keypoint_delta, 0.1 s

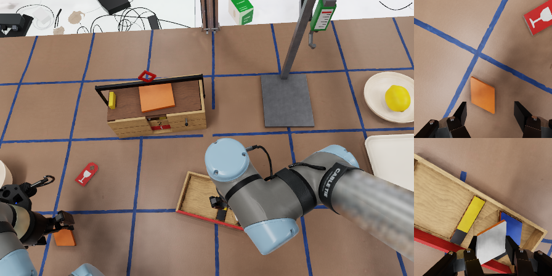R 55 739 142, 14 99 -5, 96 -12 26, 46. L -437 743 65, 1 100 0, 88 0 48, 72. Camera 798, -4 91 42, 100 5 0

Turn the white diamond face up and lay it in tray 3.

R499506500540496512462506490 L500500500503499503495499498
